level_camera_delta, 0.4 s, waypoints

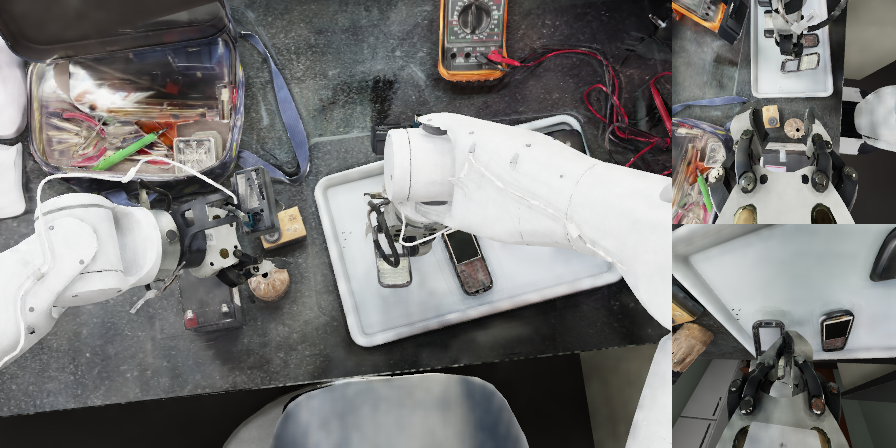R 94 1098 185, -5 99 -13, 100 5 5, 1. L -74 986 165, 75 65 16, 23 -2 -97, 52. Camera 1148, 0 98 18, 100 0 0

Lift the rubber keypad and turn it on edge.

R502490503468514498499 L500500500500500500499
